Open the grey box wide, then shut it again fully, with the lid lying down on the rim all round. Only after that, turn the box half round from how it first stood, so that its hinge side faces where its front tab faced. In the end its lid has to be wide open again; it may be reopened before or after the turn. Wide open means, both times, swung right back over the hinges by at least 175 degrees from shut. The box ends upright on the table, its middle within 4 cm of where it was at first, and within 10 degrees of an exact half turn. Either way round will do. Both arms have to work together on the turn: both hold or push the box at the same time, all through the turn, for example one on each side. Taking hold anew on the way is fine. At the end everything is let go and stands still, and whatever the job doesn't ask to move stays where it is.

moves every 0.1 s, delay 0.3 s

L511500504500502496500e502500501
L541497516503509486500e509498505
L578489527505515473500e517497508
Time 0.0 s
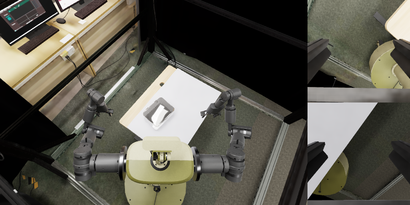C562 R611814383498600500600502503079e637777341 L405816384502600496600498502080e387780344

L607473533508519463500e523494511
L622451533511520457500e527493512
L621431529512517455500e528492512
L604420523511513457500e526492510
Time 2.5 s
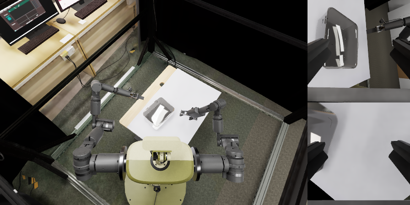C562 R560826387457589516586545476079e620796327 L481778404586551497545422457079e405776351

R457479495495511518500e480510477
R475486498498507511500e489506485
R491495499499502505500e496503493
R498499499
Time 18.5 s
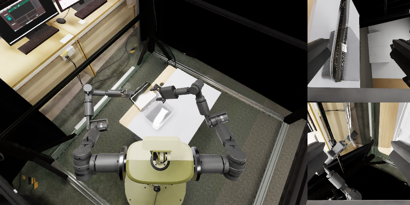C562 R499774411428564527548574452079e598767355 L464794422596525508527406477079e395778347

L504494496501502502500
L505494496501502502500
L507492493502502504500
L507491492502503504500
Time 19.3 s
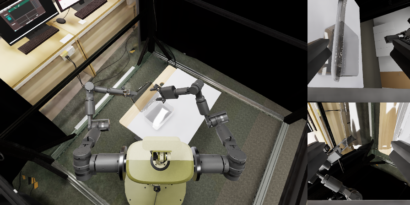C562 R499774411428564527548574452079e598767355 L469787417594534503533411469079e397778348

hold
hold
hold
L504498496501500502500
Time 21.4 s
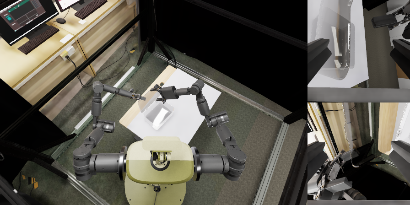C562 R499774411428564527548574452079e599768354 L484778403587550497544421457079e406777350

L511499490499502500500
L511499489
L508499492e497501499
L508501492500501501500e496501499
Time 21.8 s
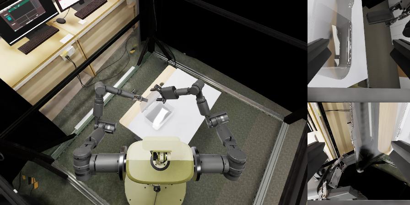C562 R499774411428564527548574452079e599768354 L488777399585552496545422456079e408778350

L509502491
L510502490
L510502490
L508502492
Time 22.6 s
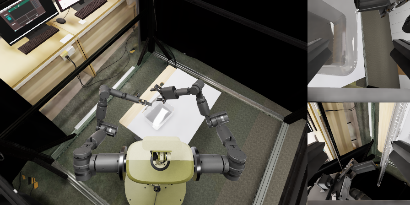C562 R500774410428564527548574452079e599768354 L496778391585553493545422457079e410780348

R509506492 L498508512495498502500
R509505492 L498508512495498502500
R506504495 L499505508497498502500
R505505495 L499505508497498502500
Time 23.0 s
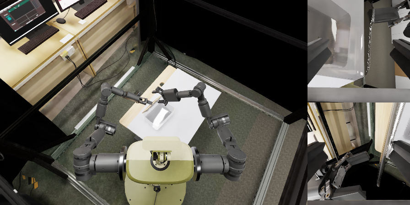C562 R503777407428564527548574452079e602771353 L496782395583555492549420464079e409778350

R507507493 L499507510496498502500e494492505
R508508493 L499508512495498502500e494491506
R508508493 L498508512496498502500
R508508493 L498508511496498502500
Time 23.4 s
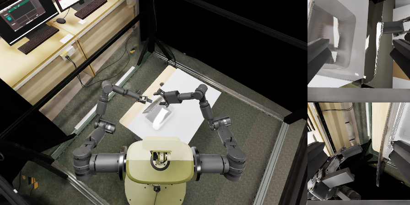C562 R505779404428564526548574452079e605774351 L495784400582557492552420470079e409775352

R508508493 L498508511495497502500
R506506495 L499505508497498501500
R505507495 L499505509497499501500
R506508494 L499507511496498502500
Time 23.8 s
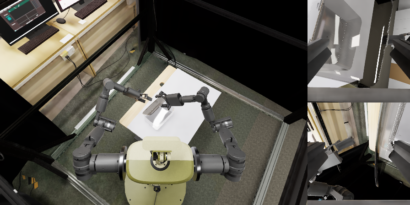C562 R509782401428564526548574452079e609777349 L494788404581558490555420478079e408772354

R507510493 L499507511495497502500
R507510494 L499507511495498502500
R507510494 L498508512496498502500
R506510494 L498507512496497502500
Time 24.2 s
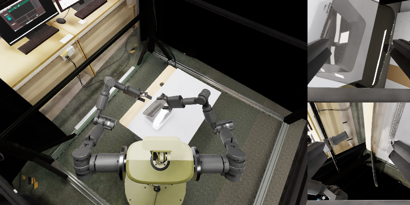C562 R511785399428564526549573452079e611780347 L493791408580560489558420483079e408769356

R504507496 L499505508497498501500
R504507496e511501497 L501505503e496496502
R505510495e513503495 L502508499e495501500
R507513495 L502510498
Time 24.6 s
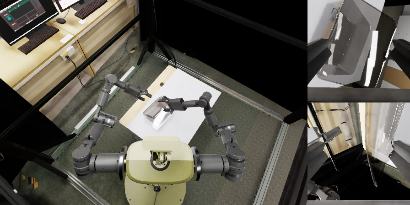C562 R514789396428565526548573452079e615783343 L493794413578561488561421492079e409764359

R506513494 L501510498
R506512494 L502510498
R505511495 L502509498
R504512496 L502509498
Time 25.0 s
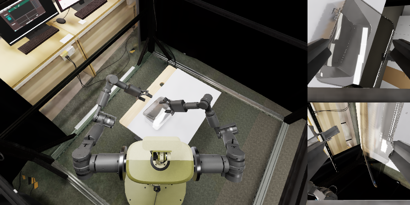C562 R516793394428564527548573452079e619785340 L494797413578561488560421492079e408764359

R504513496 L502510498
R505513496e513502493 L502511498
R505513496e514501494 L502511498
R505513496 L502511498
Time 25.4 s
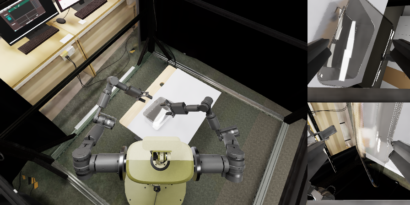C562 R518798392428564527548573452079e622788336 L494801412578561488561421492079e408766358

R504512496 L501510498
R504512496 L502510498
R504513496 L502511498
R504514496 L502511498e496502499
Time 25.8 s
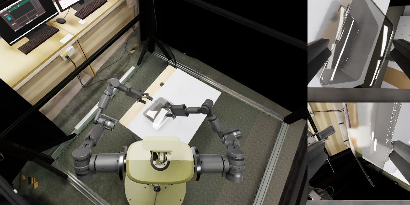C562 R520803391428564527548573452079e627789333 L495805412578561488561421492079e409768357

R504514496 L502511498e496502499
R504513497e511500494 L501510498
R502513498e510499495 L502510498
R501513499 L502510498
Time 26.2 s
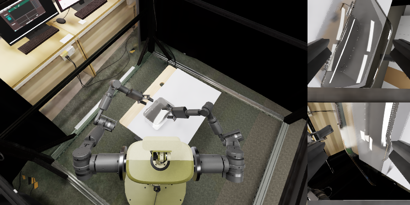C562 R522808389428564527548573452079e629791329 L496809411578561488561421492079e408770356

R501512499 L501510498
R501512498 L501509499
R501511499 L502508499
R501508500 L501506499
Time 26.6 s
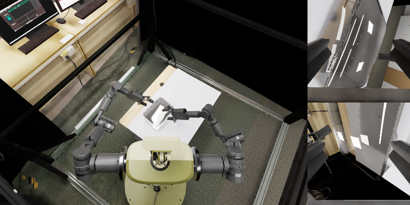C562 R523814388428564527548574452079e632792326 L497813410578561488560421492079e408772355

R503505499503494499500e510493503 L501505499
R505504498505488499500e513489507 L501505499
R506503500504489499500 L501505499
R505503499503491499500 L501505499
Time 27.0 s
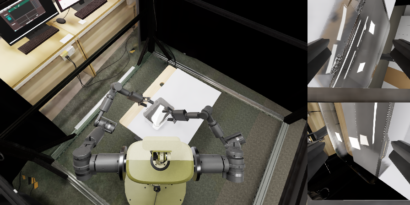C562 R523818387428564526549574454079e633793324 L497816410578561488561421492079e408773354

R504503499504491499500 L501504499
R504503499503491499500 L501504499e496499501
R503502499502492499500 L501504499e496498501
R503502499502493500500 L500503499
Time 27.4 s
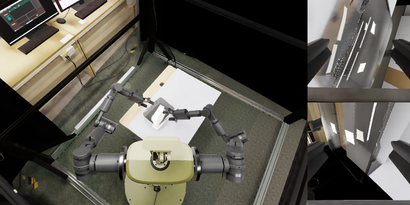C562 R525819387425564519556576467079e637790326 L497818410578561488561421492079e409774353

R503502499503494500500 L500503500
R503502499502494499500 L500503500
R502501499502494499500 L500502500
R502501499502495500500 L500502499
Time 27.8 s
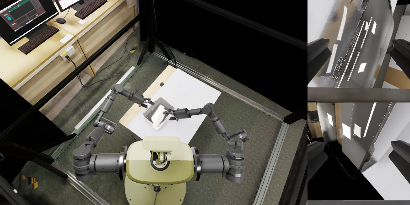C562 R526820387424564512560576477079e637788328 L498820409578561488561421492079e408774353

R502502499502496500500 L501502499
R502501500501497500500 L501502500
R501501500501497500500 L500502500
R501501499502496500500
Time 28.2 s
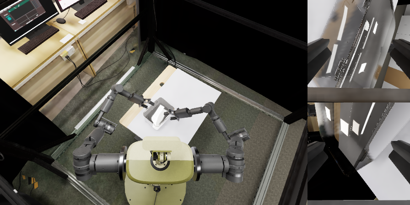C562 R528821386424564509563576485079e638787329 L498821409578561488561421492079e408774353

R502501499502496499500 L500502500
R502501499501496499500 L500502500
R502501500501495500500 L500502499
R502501500501496500500 L501502499
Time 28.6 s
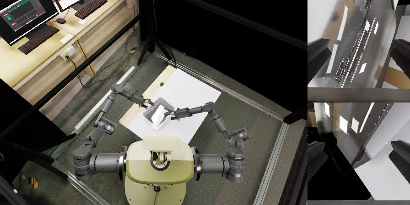C562 R529822386424565506564576490079e638787330 L498821409578561488560421492079e408774353

R501501499502496500500 L501502500
R501502499502496500500 L500502500
R501501500501497499500
hold
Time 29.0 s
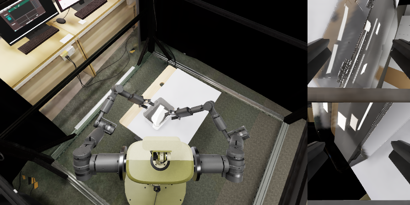C562 R530822386424565503565576496079e637786331 L498822409578561488561421492079e408775353

hold
hold
hold
R496500504 L504500495
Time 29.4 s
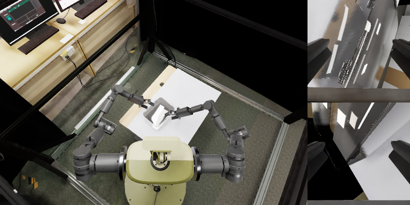C562 R530822386424565501565576499079e637785332 L498822409578561488561421492079e408775353

R492500508 L509500491
R493500507 L507501493
R495499505 L504500495
R495499504 L504499496
R497499509 L503500492500499502500
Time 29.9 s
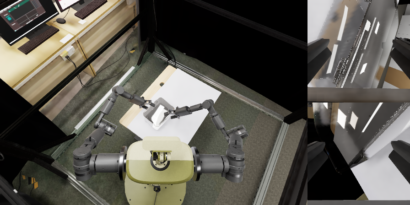C562 R528823388424565501565576499079e635785334 L500823407578561488561421492079e408777351

R499499513 L502501488500497503500
R500499514 L501501487500497503500
R500499514 L500501487500497502500
R499499514 L500501487500497501500
